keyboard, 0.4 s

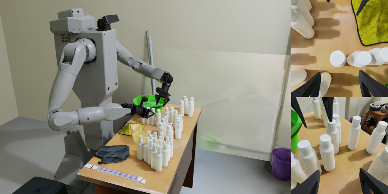R 36 742 1708, 77 35 54, 58 0 -82, 57. L 110 723 1817, -29 82 -49, -87 -1 50, 54. Camera 884, 0 34 94, 100 0 0

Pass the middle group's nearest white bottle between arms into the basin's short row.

L> d9 r26 w14
